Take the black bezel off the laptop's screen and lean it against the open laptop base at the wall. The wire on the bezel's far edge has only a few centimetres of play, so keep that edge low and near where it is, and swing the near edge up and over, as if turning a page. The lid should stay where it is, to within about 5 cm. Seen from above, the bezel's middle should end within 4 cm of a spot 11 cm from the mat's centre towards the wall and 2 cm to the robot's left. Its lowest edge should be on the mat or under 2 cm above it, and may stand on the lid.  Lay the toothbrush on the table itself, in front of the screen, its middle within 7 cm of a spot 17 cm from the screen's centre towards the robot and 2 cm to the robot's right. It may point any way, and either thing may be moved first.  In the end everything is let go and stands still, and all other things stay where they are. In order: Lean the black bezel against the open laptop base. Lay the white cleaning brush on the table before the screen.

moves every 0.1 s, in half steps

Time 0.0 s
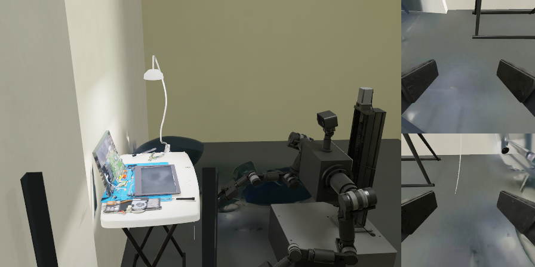C520 R532828805426567499499500600086e656787815 L559840602427568493493503600086e684789607 E500513

R502494496498502500500 L506492504498502502500 B500500499
R505492488494506498500 L514480503496502506500
R505492486492506498500 L518478503496502506500
R503490486492506499500e494494528 L518480503494502506500
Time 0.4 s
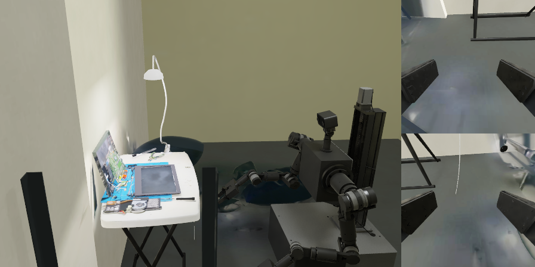C520 R532825804426567500503503600086e656787815 L561836604425565493494505600086e687789609 E500513

R505490488492506499500e494492532 L518480503494502506500
R505492490496504498500 L518478503496502504500
R505492488494506498500 L518478503496502506500
R505492488494506498500 L516480503496500506500
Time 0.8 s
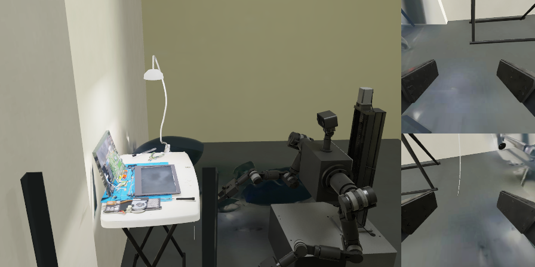C520 R533823803427568501508508599086e655786817 L565832606422562492496507600086e692789611 E500513

R505490486492506498500 L518482503494500504500
R505490486492506499500e496500498 L518480503494502506500e524496494
R503490486494506500500e496500498 L518480503496502506500e527496488
R505492486494506498500 L518478503494504506500
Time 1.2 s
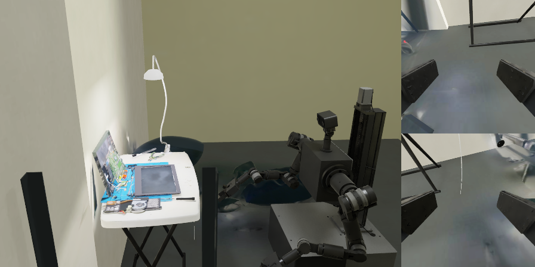C520 R534820801427568501513513598086e654786816 L568827609419559492497510599086e697789612 E500513

R505490488492506498500 L518478503494502506500
R505490486492506498500 L518480503496502504500
R505490486494506498500 L518478503496502504500
R503492486494504500500 L516480503496502506500
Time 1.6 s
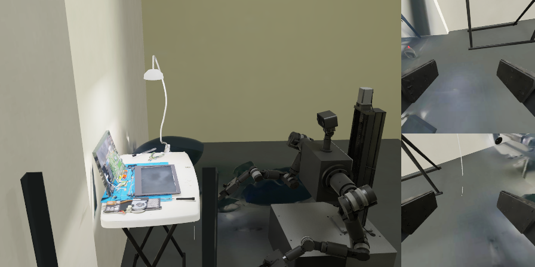C520 R534817799428569501518517597086e653786813 L571823611417555492499513599086e702788613 E500513

R503492488492506500500 L516482503494502506500
R505490488492506498500 L518480503494502506500
R505490486494506498500 L518478503496502506500e523494477
R505490486494506500500 L518478503496502506500e522486475
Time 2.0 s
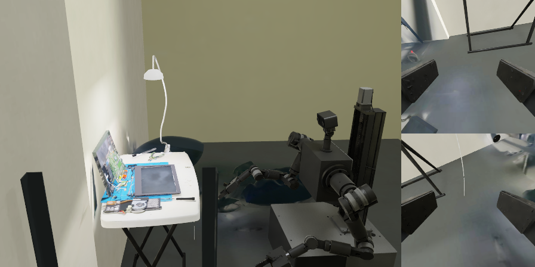C520 R535814797428570502523522595086e652786811 L574818613414551492500516599086e706786612 E500513

R505490486492506500500 L518478503494502506500
R505488488492506498500 L518476505494502504500
R503488486494506498500 L518476503492504503500e519474481
R503486486494506498500 L516474505496502506500e511478457
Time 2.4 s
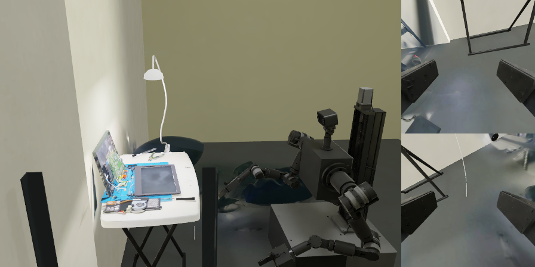C520 R536811795428570502528527592086e653783808 L577814616412548492501518598086e710782606 E500513

R505488488494504498500e498488502 L516476505494502506500
R505488488492504500500e500484506 L516476503492504505500
R505488486492506500500 L516476505496502506500
R505490486494506498500 L516476505494504504500e518478495
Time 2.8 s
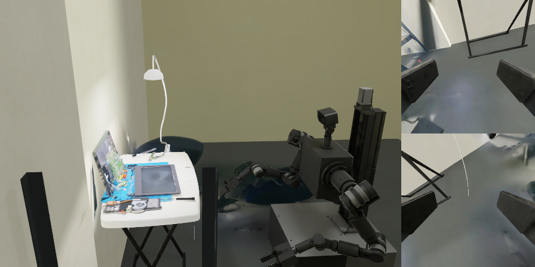C520 R536808794429570501533531589086e652782808 L580810618410544492502523597086e712779599 E500513

R505488486494506498500 L518474505494502504500e520474497
R505486486492506498500 L518474505496502506500
R505488486492506498500e496488506 L516476505496502506500
R503488488494506500500e495490512 L516478505494502504500
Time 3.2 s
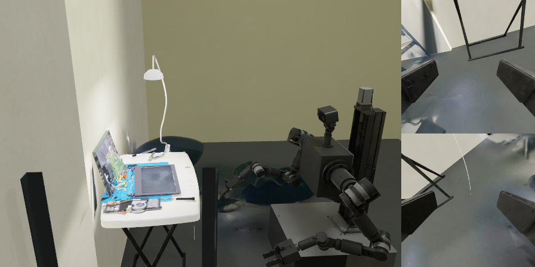C520 R537805791430571501538536585086e652779806 L583805620409540492503525597086e714774597 E500513

R505486488494506500500 L516474505494502506500
R505486486492506498500 L514474503494504506500e509476481
R505484484492506498500 L514474505494504504500e509474487
R505486486492508498500e498480502 L514474505492504503500e518474503
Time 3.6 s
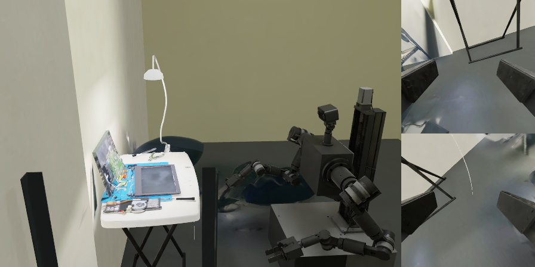C520 R538802789430572501543540581086e651776805 L586800622407536493504529596086e715771593 E500513

R505484486492508498500e494486506 L514472505496502504500
R505486486492506500500 L514474505494502504500
R505486488494504500500 L514474505494502504500e488482461
R505486484492506498500 L512476503494504504500
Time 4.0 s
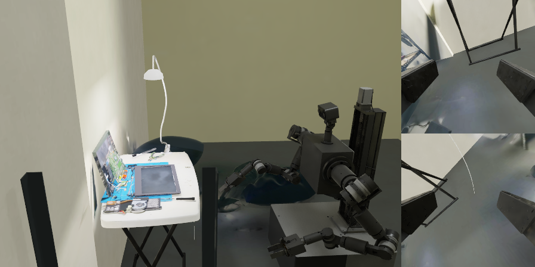C520 R539799788431572501547544577086e651773805 L589796624406534493505532595086e715767589 E500513

R505480482490510497500 L508470500492504503500
R505478480488510497500e494474504 L508470502492502501500e517474513
R507476480488510497500e493474510 L508468504494502504500e523474519
R507480484492508498500 L508472502494502504500
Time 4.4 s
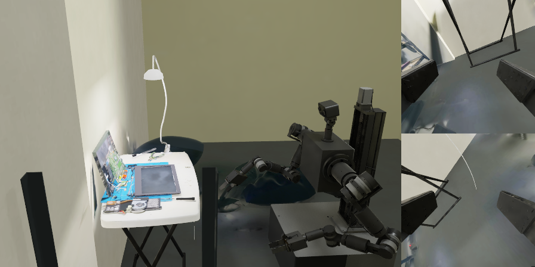C520 R540794785432573501554549568086e649770804 L590791626405531494506537593086e712763585 E500513

R505482484490508497500 L506474498492502500500e480476473
R505478480488510499500 L504472498492502500500e428480429
R507476480490512499500e486492499 L500472498492502501500
R507478480490510497500e480494507 L498474496490502501500e345476412
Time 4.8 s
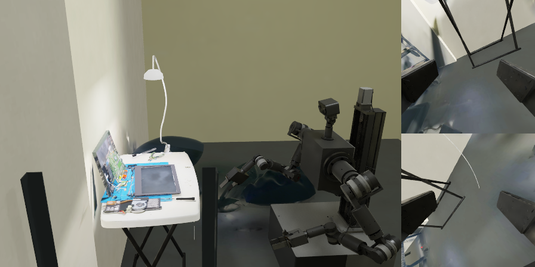C520 R541789781433574501560554559086e648767802 L591786627405531493507542591086e698759573 E500513

R505482484492506497500 L500476496492502501500e393480449
R505482482490508497500 L498474494492502501500
R507480482488510497500 L500474498492502500500
R507476480488510497500e494472506 L500472498492502500500
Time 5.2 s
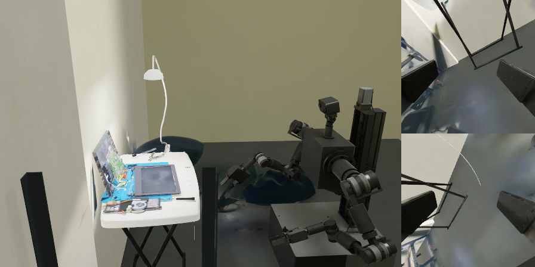C520 R542785779434575500565558550086e647764801 L591781627405530494509548587086e685755568 E500513

R507476480488510497500e491472514 L502474498494502500500
R505482484492508500500 L502476498494502502500
R505480484492510500500 L500476498494502502500e504484502
R507480482490510497500 L502476498494502500500
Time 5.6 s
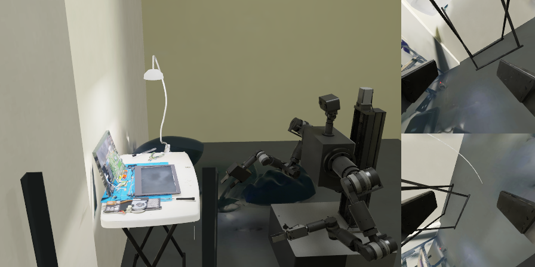C520 R543780776434575500569561540086e646760801 L591777627405529494510552585086e685751568 E500513

R507476480488510497500e492470508 L502472500492500500500
R507476480488510497500e489472513 L500472498492500500500
R505480486492508498500 L500476498494502500500
R505480484490508497500 L502476498494502500500e504480498
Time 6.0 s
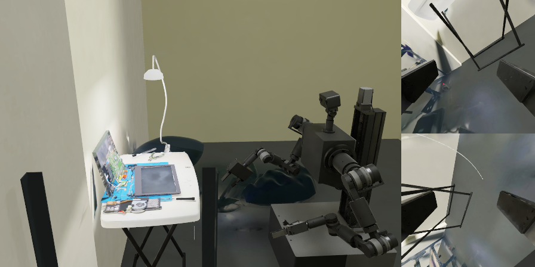C520 R544776773435576499572562530086e645755801 L591772628405529493511556582086e686747569 E500513

R507480482488510497500e494478502 L502474498492502502500
R507478480490510497500e492476508 L500474498492502502500
R507478480490508497500 L502476498494502500500
R507478484490508499500 L502474498494500500500
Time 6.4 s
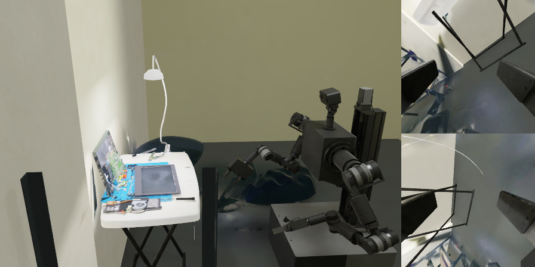C520 R545771770435576498575564519086e644750801 L591767628404528493512561578086e686743569 E500513

R507480484492510500500 L500476498494500500500e506484502
R507480482490510497500e492472506 L500476498494502500500
R507476480490510497500e487470511 L502474498492502500500
R507476482492510498500 L502474498492502500500
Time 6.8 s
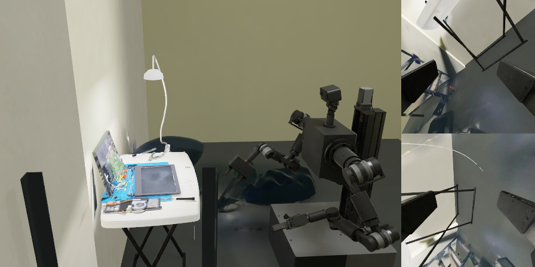C520 R547766767436577497577564507086e643746800 L591763628404528493513565575086e687740570 E500513

R509478483490508497500 L502476498494502500500
R509480483490510497500 L502476498494500502500e522482507
R509480483492512498500e490474505 L500476498494500502500e527484510
R511478481492510498500e485476511 L500476498494502500500e504482500
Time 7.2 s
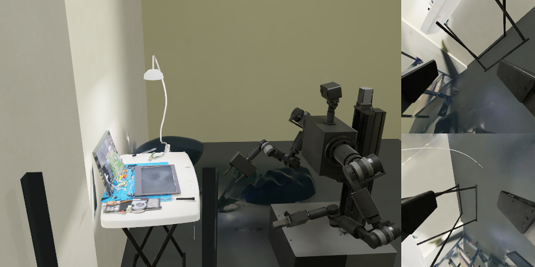C520 R549762764437578497578563496086e642741799 L592759629404527493514568572086e689737572 E500513

R511476485492508498500 L502474498494502500500
R509480483492510498500 L500476498494502500500
R507486486496506500500 L502482498
R507486488494506500500e489480511 L502482498496500500500
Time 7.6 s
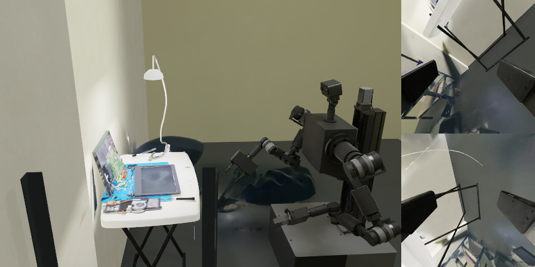C520 R550758761437578497577562488086e642737797 L592755629404527493515571568086e688733571 E500513

R509482485492510498500e485474511 L500480498492502500500
R511478485494510498500 L500476498492502500500
R511478483492510498500 L502474498494500500500e526480508
R511476481492510498500 L502474498494500502500e506488502
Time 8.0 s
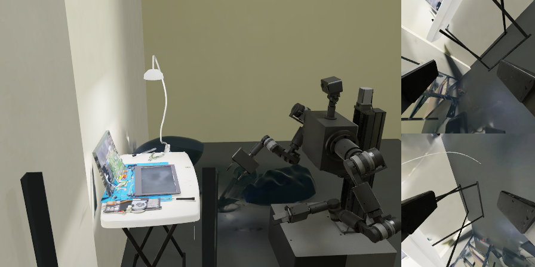C520 R552753759438578498577560478086e640733797 L592751630404527493516575565086e689730572 E500513

R507484486494506498500e482482507 L502484496
R507488486494506498500e481478515 L500484496496502500500
R509482487494510498500 L500478498494502500500
R511476483492510498500 L500474498494502500500
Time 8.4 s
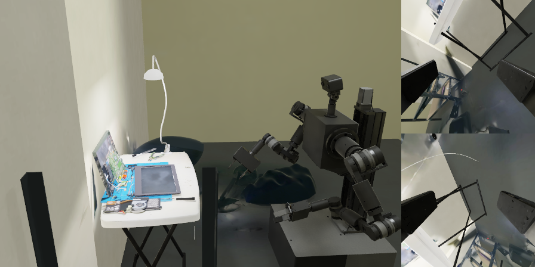C520 R553749756439579498575558469086e638729797 L592747630404527493517577562086e689727572 E500513

R511476483492510498500 L502476498494502500500e524480507
R513478483492512498500e484478499 L502476498492500502500e506490504
R509486487496506500500e479482513 L502484498
R507486488496504500500 L500484498496502500500
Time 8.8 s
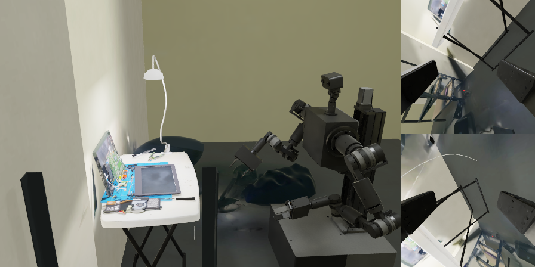C520 R555746754439579499573556461086e636724796 L593744631404526492517580558086e689725573 E500513

R509482485492510498500 L500478498494502500500
R511478483492512498500 L500474496494502500500
R511476483492510498500e488470499 L502476498494502500500e524478507
R511476483492510498500e478474501 L502476498492500502500e506488504
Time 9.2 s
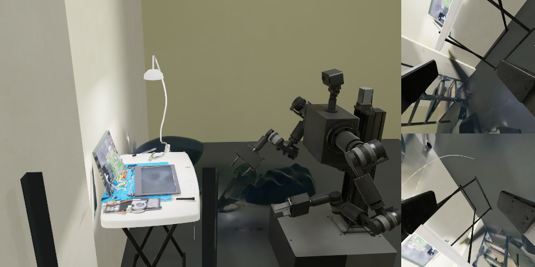C520 R558741751440580499570552451086e636720794 L593740631404526493518583554086e690720573 E500513

R507484488496506498500 L502482496
R507488490496506498500 L500484498496502500500
R511482485492510498500 L500480498494502500500
R511476483492510498500e488468499 L500474498494500500500
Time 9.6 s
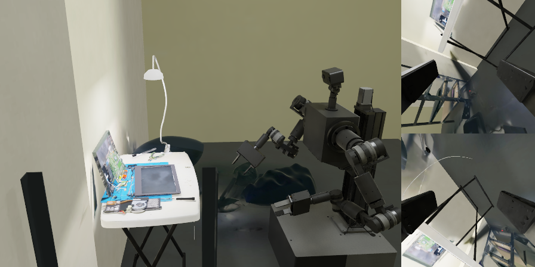C520 R559737748441581499567548444086e635716792 L593736631403525492518585550086e690718573 E500513

R511478483492510498500e486464507 L502476498494502500500e522474505
R511476485494510498500 L502474498492502500500e504480498
R507486488496506500500 L502484496e504482498
R509484487494506500500 L500482496496500500500
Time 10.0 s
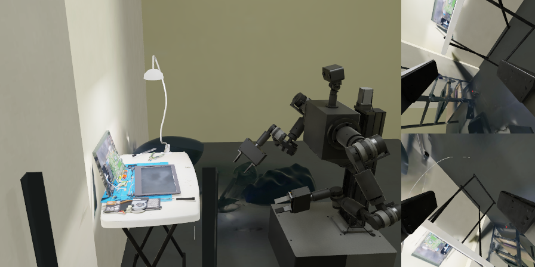C520 R561733746442581499563545437086e633711792 L593732631403524492518587546086e690714574 E500513

R511482485492510498500e488470499 L500478498494502500500
R511478483492512498500e482464503 L502474498494502500500
R511476485494510498500 L502476498494502500500e524478507
R511478483494510498500 L500476498494502502500e504488502
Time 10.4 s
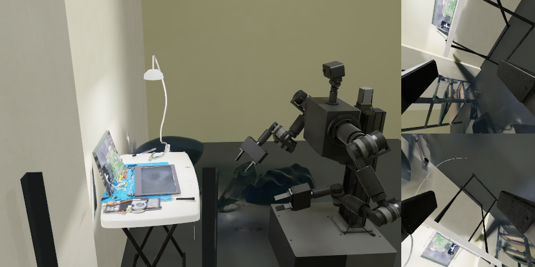C520 R563729743443582499558540429086e631706792 L593728632403525493520589542086e691711574 E500513

R507486486494506498500 L502484496
R509486487494506498500e486476505 L500484496494500500500
R511480485494510498500e484466505 L502478498492500500500
R509476485494510500500 L502474498494502500500
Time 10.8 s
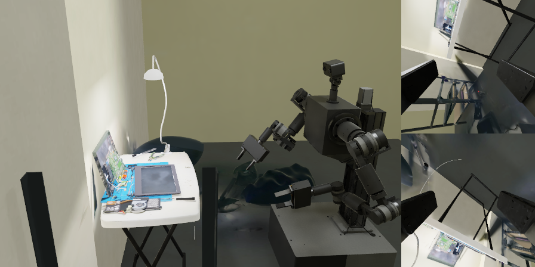C520 R564726740444583500553536423086e629701790 L593724632403523493519591537086e691708574 E500513

R511478485492510498500 L500476498494502500500e522474503
R513476483492510498500 L500474498494500500500e504484502
R509486489494508500500e484476503 L502484498
R509486489494506498500e478472507 L500484496496502500500
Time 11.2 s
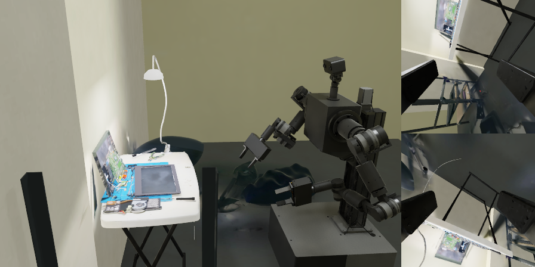C520 R566722738444583499547531418086e628697788 L594721633403524493520592534086e691705575 E500513

R509480487494508498500 L502480496492502500500
R509476483492512498500 L502474498492502502500e520478507
R511478483492512498500 L500474498494502502500e524480507
R511478483492510498500e486470495 L500478498494502500500e504484502
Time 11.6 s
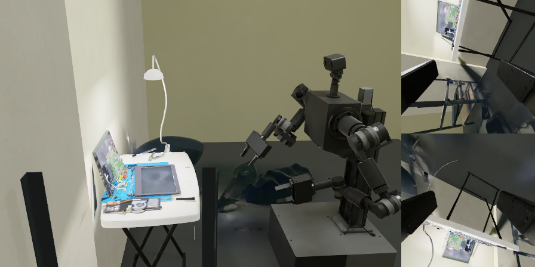C520 R568717734445584498541525412086e628692786 L594717633403523493520594529086e692701575 E500513

R509484489496506498500e478470507 L502482498
R507486490496506500500 L500482496496500500500
R511480487494510498500 L502478496494500500500
R511478485494510498500 L502476498492500500500
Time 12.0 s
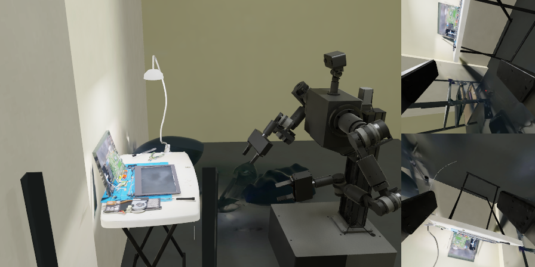C520 R570713732446584498535521409086e626687786 L594713633403522493520595525086e691698575 E500513

R511476483492510498500e488466497 L500476498492502500500e524478507
R511478483492512498500e482466499 L500478498494502500500e502480496
R507482490496506500500 L502482496
R507484488494506500500 L500482496496500500500
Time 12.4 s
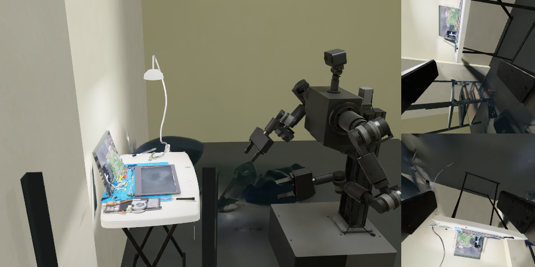C520 R571709730447585498528515405086e624682784 L594710634403522493520596521086e692695576 E500513

R511482485492510498500e492468498 L502478498494502500500
R513476483492510498500e486462497 L502474498494502500500
R511476485494510498500 L500476498492502500500e522478505
R511478485492510498500 L500476498492502502500e504486500
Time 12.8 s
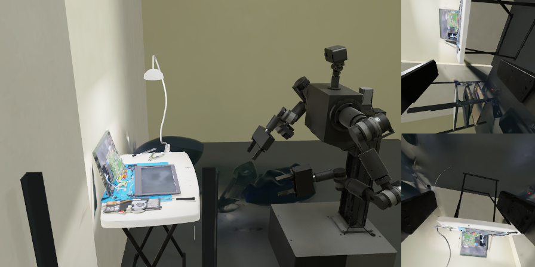C520 R574705727448585497520509402086e623676783 L594706634403522494521597515086e693691576 E500513

R509484489494506500500 L502484496
R509486489496506498500e486470501 L500484496496500500500
R511482485494510498500e482460501 L502478498494500500500
R509476485494510498500 L502474498494502500500
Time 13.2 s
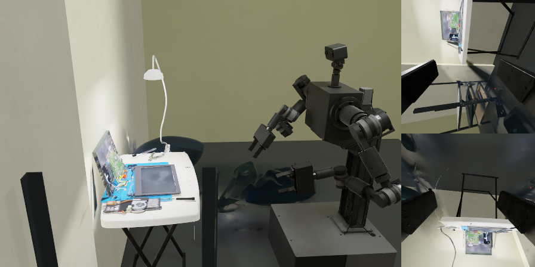C520 R575701724448586497513504401086e621671782 L594702634402521493520597511086e692689576 E500513

R511478485492510498500 L500478496494502500500e520472503
R513474483492512498500 L500474498492502500500e504482500
R509484489496506500500e486472499 L502484498
R504494494e477476511 L500488496
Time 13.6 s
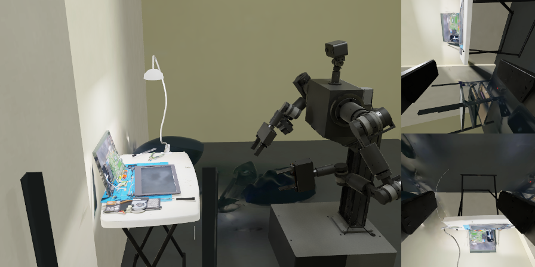C520 R577698722449586496507500400086e621666781 L595699635402521494521598508086e693685576 E500513

L500488496498500500500
L502488496496500500500
L502486496
Re483480509 L500490496498500500500
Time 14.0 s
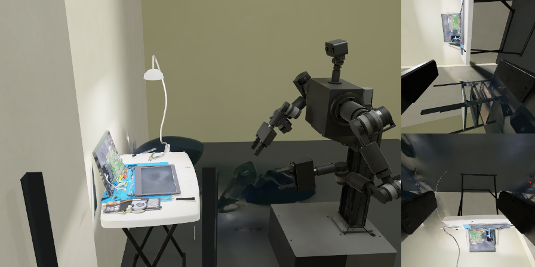C520 R577698722449586496507500400086e619664782 L595697635402521494520598505086e693684576 E500513

Re481476511 L500490496
L500490496496500500500
L500492498
L500490498
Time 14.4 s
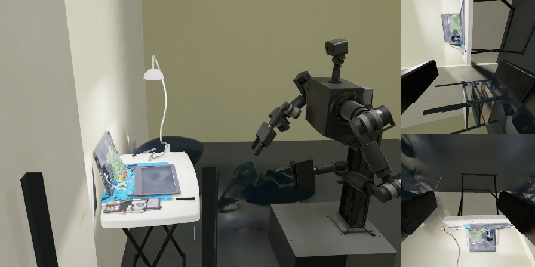C520 R577698722449586496507500400086e617661784 L594695635402520494520598503086e693683577 E500513

Re492480507 L502490496498502500500
Re488480507 L502490496
L500492496
L500492496498500498500
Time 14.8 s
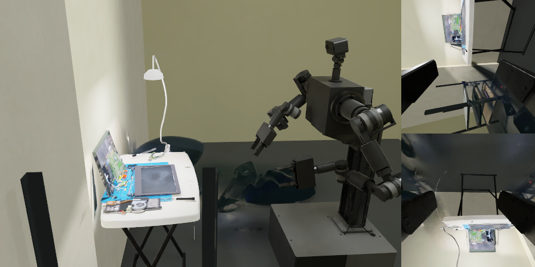C520 R577698721449586496507500400086e616659785 L595694635402520494520598502086e693681576 E500513

L500490496
L500490496498500500500
L500492496
L500494496
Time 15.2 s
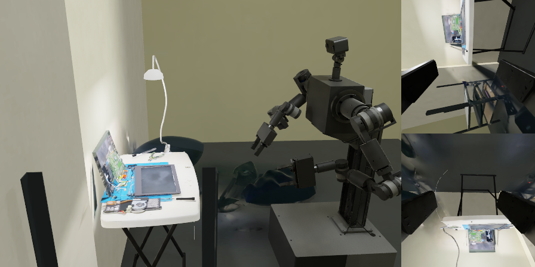C520 R578698721449586496508500400086e616658785 L595693635402520494520598501086e693680576 E500513

Re494490504 L500496496
Re494492504 L500498496
L502496496
hold
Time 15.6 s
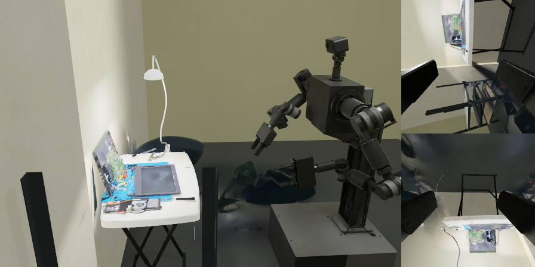C520 R577698722449586496507500400086e616657785 L595693635402521494521598501086e693680576 E500516

hold
E500662
E500662
E500615
